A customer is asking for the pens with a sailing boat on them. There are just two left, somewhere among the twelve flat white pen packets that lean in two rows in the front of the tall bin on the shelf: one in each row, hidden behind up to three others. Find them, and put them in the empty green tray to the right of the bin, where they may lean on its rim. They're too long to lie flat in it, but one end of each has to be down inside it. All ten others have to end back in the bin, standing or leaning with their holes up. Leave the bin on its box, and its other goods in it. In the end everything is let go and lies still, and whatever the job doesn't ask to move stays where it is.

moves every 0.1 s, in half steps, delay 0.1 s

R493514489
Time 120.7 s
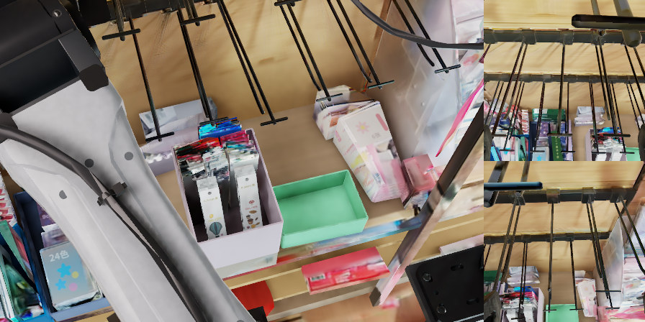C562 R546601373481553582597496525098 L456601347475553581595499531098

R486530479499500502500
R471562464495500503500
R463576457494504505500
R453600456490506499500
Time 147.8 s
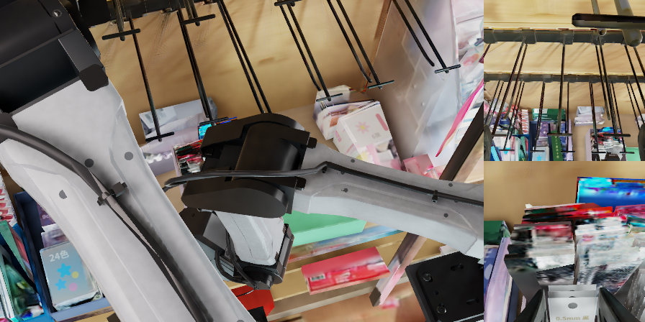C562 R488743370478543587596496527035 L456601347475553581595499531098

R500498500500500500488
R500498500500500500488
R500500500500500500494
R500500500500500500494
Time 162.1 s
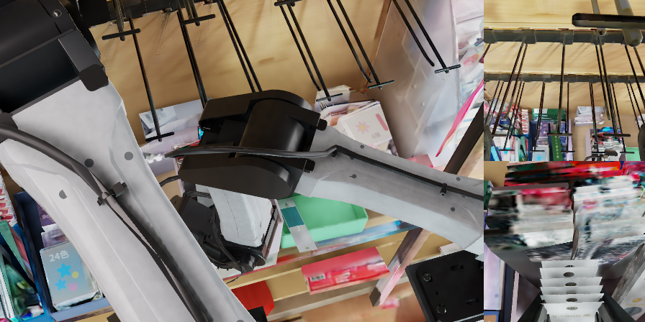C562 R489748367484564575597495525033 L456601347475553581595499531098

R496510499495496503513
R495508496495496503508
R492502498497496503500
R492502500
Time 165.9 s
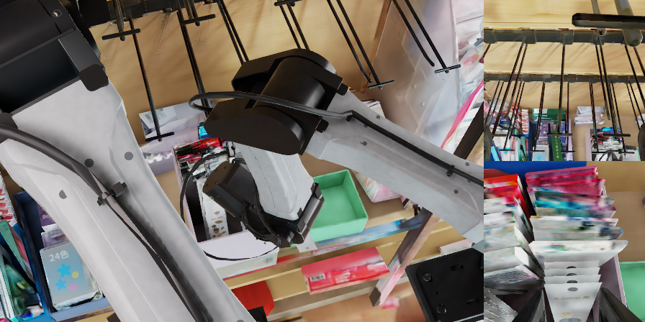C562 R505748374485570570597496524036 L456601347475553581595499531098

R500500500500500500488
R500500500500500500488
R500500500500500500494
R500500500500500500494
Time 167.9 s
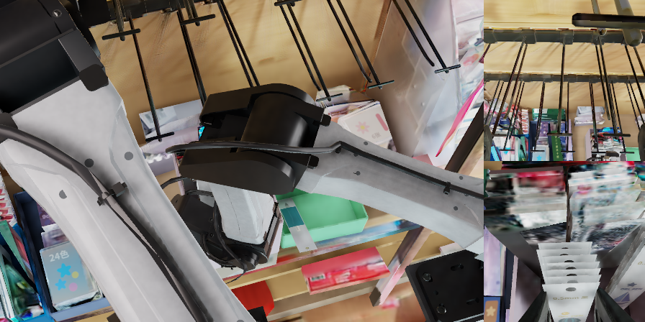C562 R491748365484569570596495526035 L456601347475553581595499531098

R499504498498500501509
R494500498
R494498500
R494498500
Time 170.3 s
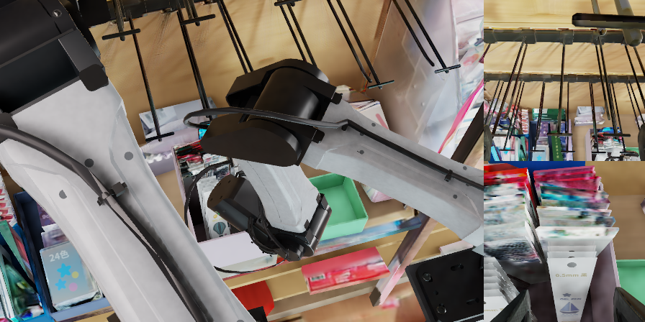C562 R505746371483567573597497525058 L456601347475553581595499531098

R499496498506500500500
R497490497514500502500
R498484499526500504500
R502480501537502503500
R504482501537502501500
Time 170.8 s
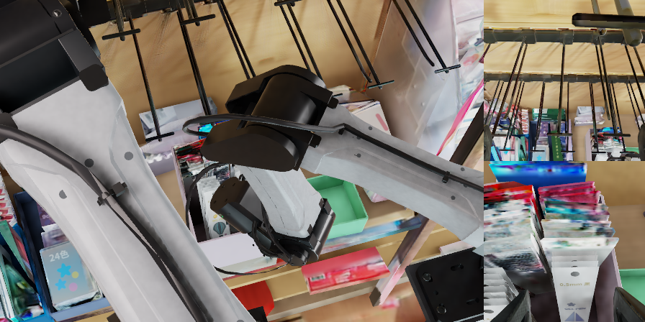C562 R504744372480559578597500525058 L456601347475553581595499531098

R507484504536502498500
R511486512526504496496
R513492512519506493500
R507492512512506493500
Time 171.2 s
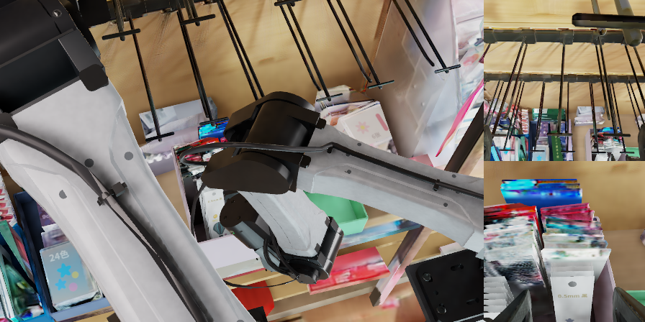C562 R505742373478545586597499525056 L456601347475553581595499531098

R502494513509504497500
R496498513507502498500
R492504512502498499500
R495506517502500499494
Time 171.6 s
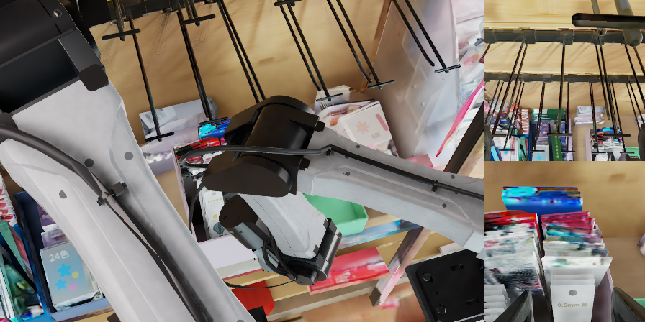C562 R504742374479542588597497525055 L456601347475553581595499531098

R495506517500500500494
R495504511
R494502505
R496500501
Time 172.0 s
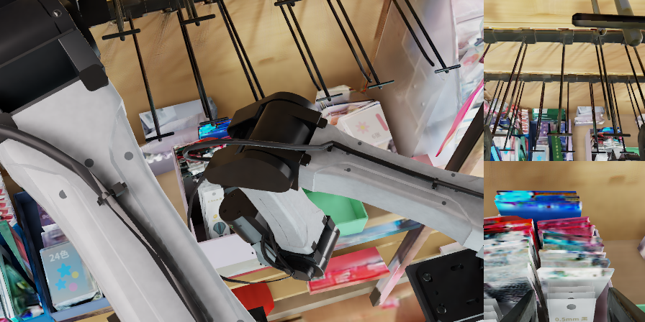C562 R504742377479542589597497524049 L456601347475553581595499531098

hold
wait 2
R498500499500500500494
R498500499500500500494
R498500499500500500488
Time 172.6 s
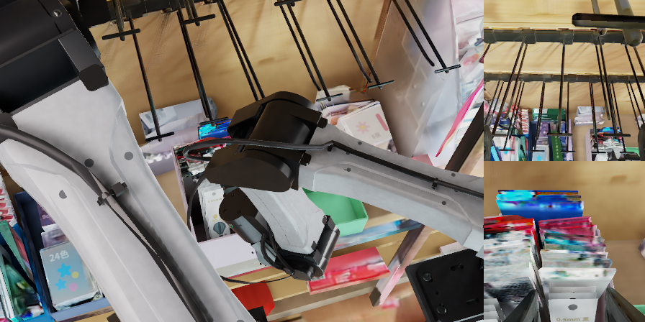C562 R504743377479542588597497524045 L456601347475553581595499531098

R498500499500500500488
R498500499500500500488
R498500499500500500488
R498500499500500500488
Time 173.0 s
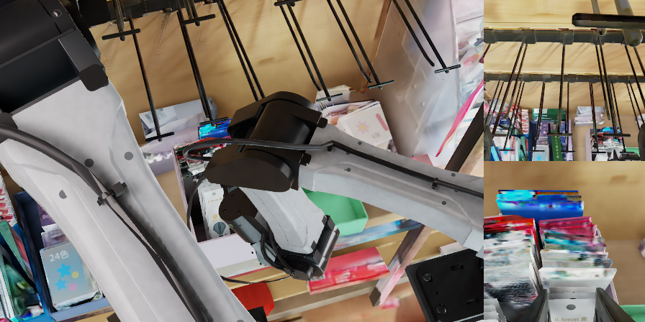C562 R504743377479542588597497524032 L456601347475553581595499531098

R500500500500500500494
R500500500500500500494
R500500500500500500494
R500500500500500500504
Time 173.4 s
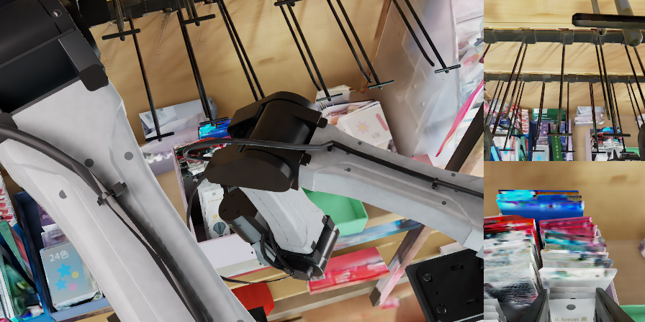C562 R504743377479542588597497524032 L456601347475553581595499531098

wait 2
R488482490499500502507
R476466482496498505500
R478456470491500503500
R477446459488500507500
R480440454483500509500
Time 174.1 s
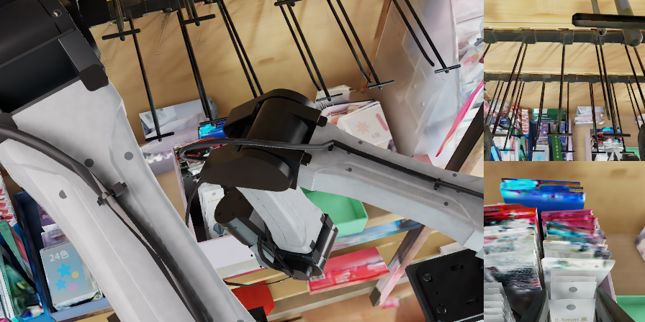C562 R504742373481547586596493526032 L456601347475553581595499531098

R490440449480502511500
R500442439474500509500
R502444432470500510500
R503440428466500508500
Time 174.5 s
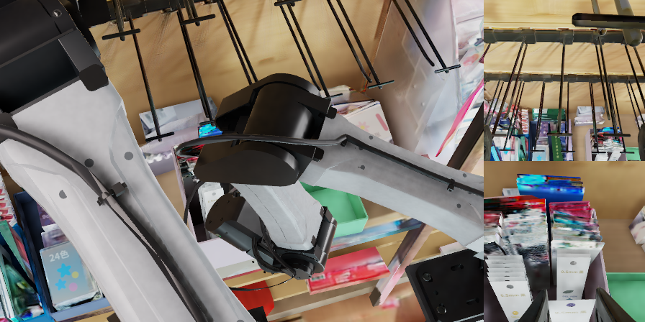C562 R506735365483558580596492527033 L456601347475553581595499531098

R502438425464502508500
R501438423462502509500
R499440422461504511500
R499442422459504511500
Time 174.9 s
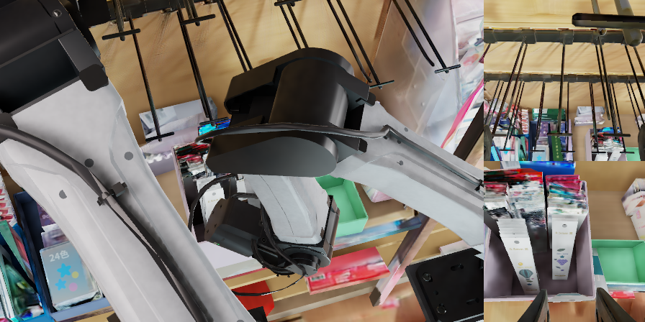C562 R510726354488571569596490527033 L456601347475553581595499531098

R500446418458502508500
R500440416456502507500
R503434415455502505500
R503426421456502507500
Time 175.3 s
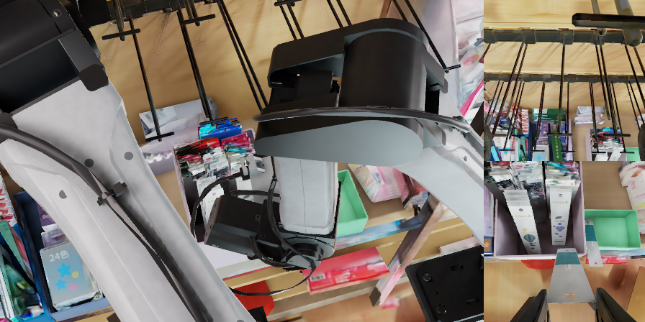C562 R514716344492583555596491527033 L456601347475553581595499531098

R503422428458502508500
R519438460470504508500
R533456489481506509500
R566476522493510508500
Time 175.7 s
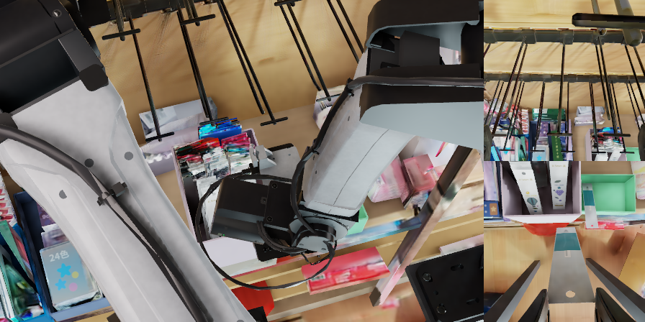C562 R517704335493592539596495528033 L456601347475553581595499531098

R592484547500512506500
R596494554507508504500
R586502553510504503500
R569542540510500495500
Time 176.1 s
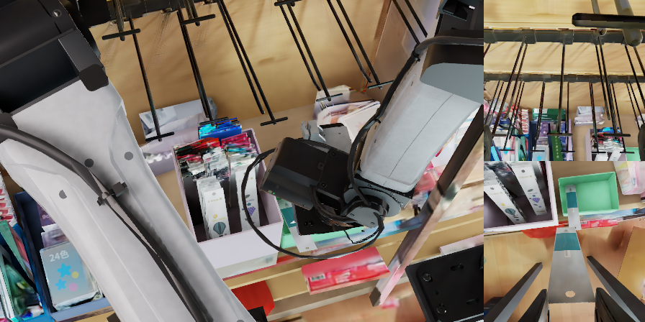C562 R531703343493592539598500518033 L456601347475553581595499531098

R558578530510500488500
R536612528512500487500
R522622532516502488500
R510620536517502493500
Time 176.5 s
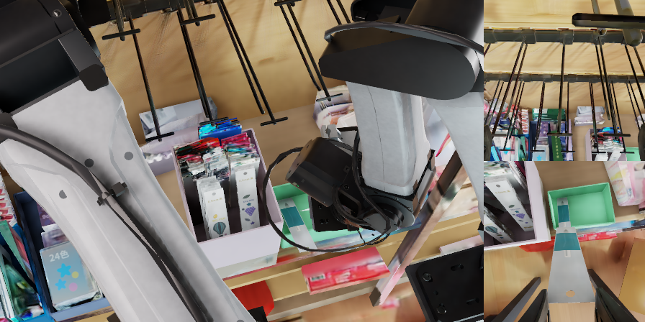C562 R536717349493589545599500516033 L456601347475553581595499531098

R505612537518504495500
R513588525514504494500
R514566515510502495500
R511532512507502496500
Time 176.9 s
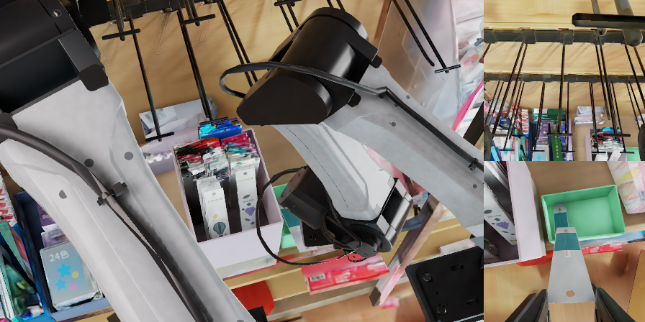C562 R535736353493586551599499515033 L456601347475553581595499531098

R507510511505502497500
R505498510
R503496509
R504496507
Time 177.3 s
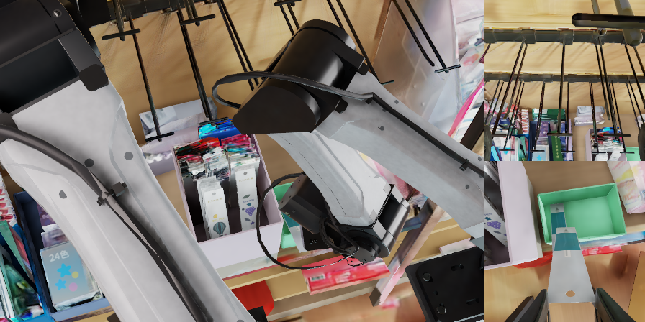C562 R536739354494585552599498515033 L456601347475553581595499531098

R504496507
R505496506
R503498503
R504498501
hold
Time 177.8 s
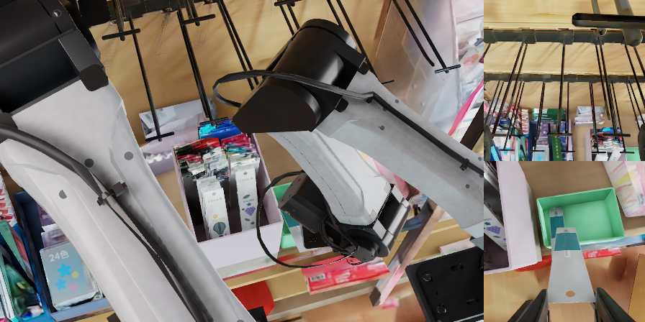C562 R536739355494584554599498514033 L456601347475553581595499531098

hold
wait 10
R505514506499498502509
R509528511
R523556526500494500500
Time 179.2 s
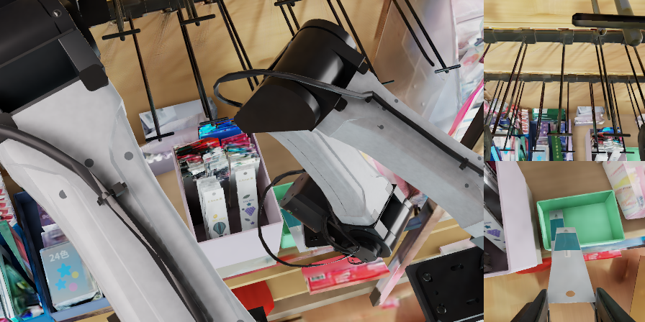C562 R537739356494584555599498513033 L456601347475553581595499531098

R525574543503490503500
R525584543502488501500
R523588534501484496500
R499582523500482500500
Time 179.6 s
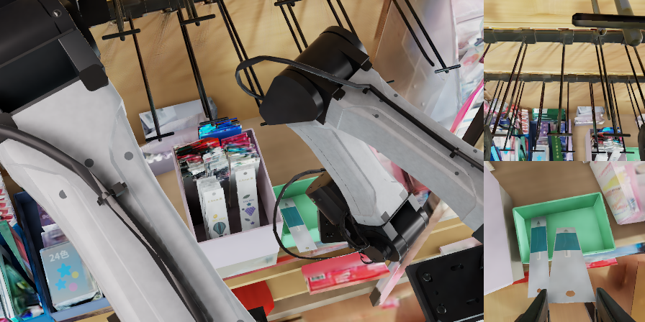C562 R544751362495582557599498511033 L456601347475553581595499531098

R489580515499484502500
R482570499501488502500
R481564488503492503500
R486554477
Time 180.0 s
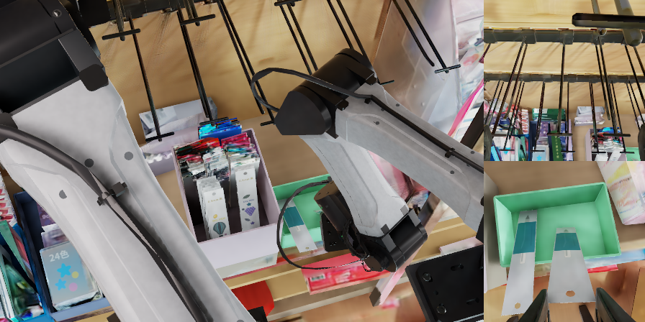C562 R546764363494582557599497516033 L456601347475553581595499531098

R487548473
R492544472499502504500
R493542475496504505500
R492538479496504505500
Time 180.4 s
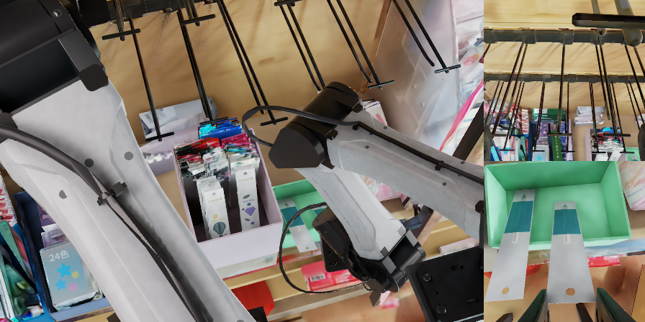C562 R547773357493582556598495518033 L456601347475553581595499531098

R492536479498502506500
R492524491
R492512500501502504500
R491506503499502504514
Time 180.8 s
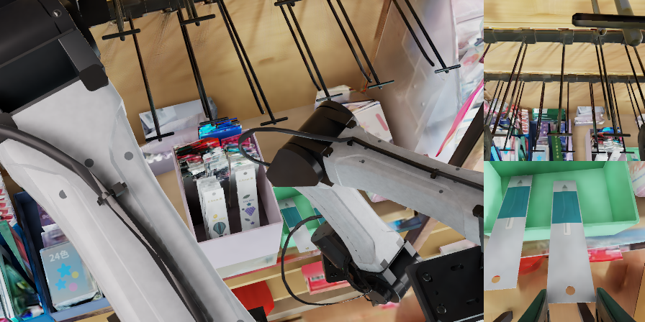C562 R548777355493582556598496518033 L456601347475553581595499531098

R489504503499502504513
R489504503499502504507
R489504503
R488504505
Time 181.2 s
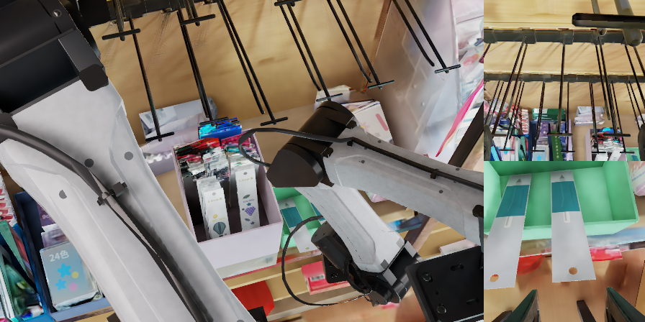C562 R548777355494583556598496518046 L456601347475553581595499531098

R488504505
R481478509503500505500
R475450513504500507500
R470418510503498505500
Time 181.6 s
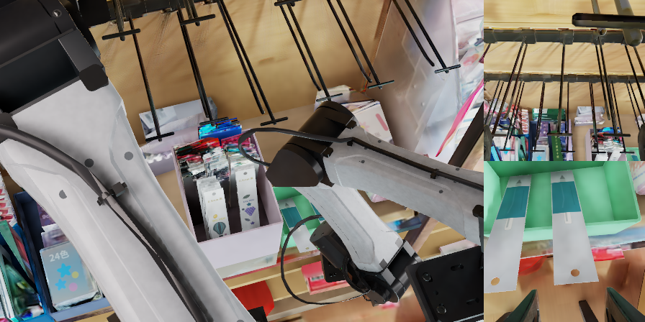C562 R548777355494583556599496516046 L456601347475553581595499531098

R461398511502498507500
R448394507501498504500
R445400502499498504500
R454430501498500501500
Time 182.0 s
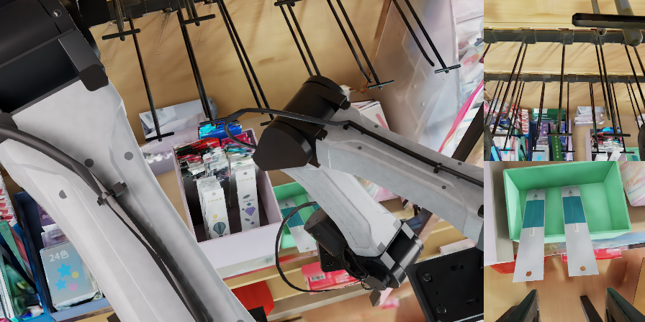C562 R543762355493584554598497518046 L456601347475553581595499531098

R471456499
R488478498
R496484499
R497486503
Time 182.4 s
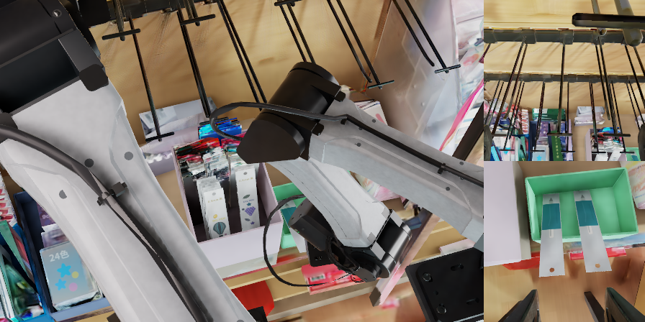C562 R539757354492585553598498518046 L456601347475553581595499531098

R494486505
R494486505
R494486505
R493488504
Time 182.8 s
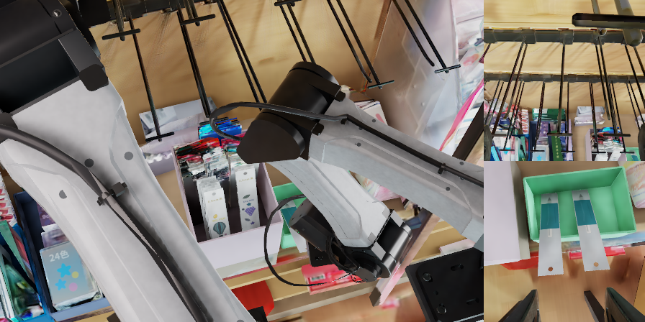C562 R539756354493585553598498517046 L456601347475553581595499531098

R494492505
R498496501
hold
hold
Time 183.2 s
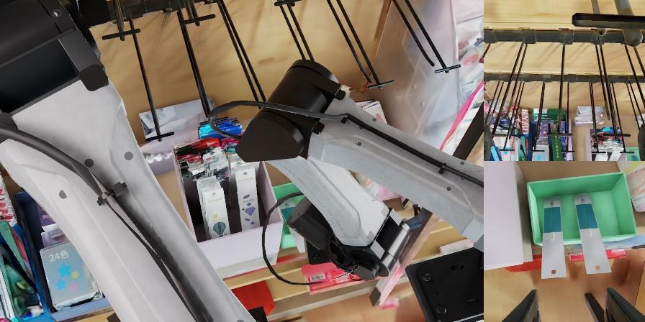C562 R538755355492584554598498517046 L456601347475553581595499531098

hold
hold
hold
hold
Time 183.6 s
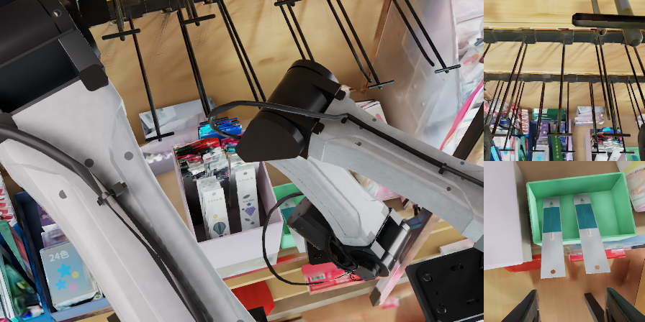C562 R538755355493584554598498517046 L456601347475553581595499531098

hold
hold
hold
hold
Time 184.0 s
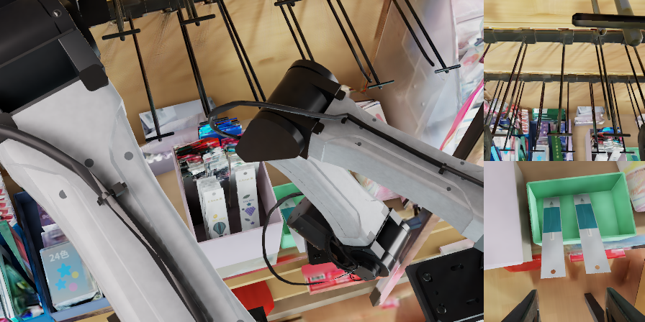C562 R538755355493584554598498517046 L456601347475553581595499531098

hold
hold
hold
hold
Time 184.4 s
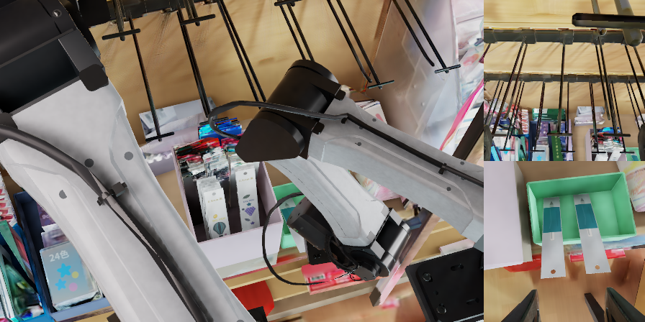C562 R538755355493584554598498517046 L456601347475553581595499531098

done
